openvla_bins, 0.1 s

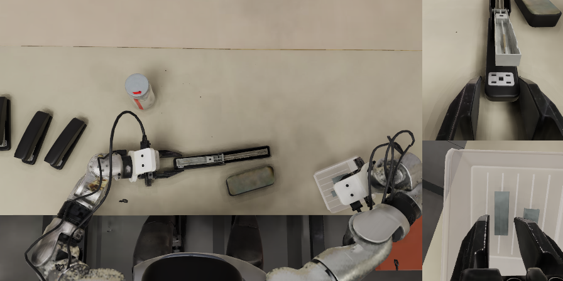R 304 110 842, -30 34 89, -41 -89 20, 22. L -75 54 846, 90 -4 42, 12 98 -16, 29. Camera 855, 3 -16 -99

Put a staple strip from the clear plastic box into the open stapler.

129 128 127 129 130 128 66 128 128 128 128 128 128 0
